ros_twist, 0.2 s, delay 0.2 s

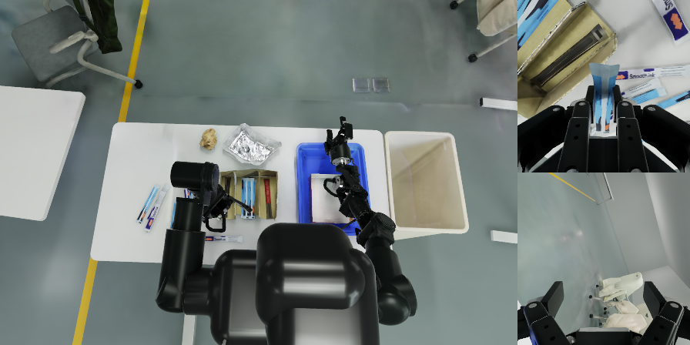R 597 -214 208, 99 6 -14, 16 -35 92, 87. L 270 230 123, 16 15 -97, -78 63 -3, 20. Camera 34 57 1351, 30 1 -95, 4 -100 0

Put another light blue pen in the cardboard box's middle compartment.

right_twist: {linear: {x: 0.000, y: 0.000, z: 0.000}, angular: {x: 0.00, y: 0.00, z: 0.00}}
right_gripper: {position: 0.087}
left_twist: {linear: {x: 0.025, y: -0.146, z: 0.004}, angular: {x: -0.18, y: -0.29, z: -1.14}}
left_gripper: {position: 0.000}
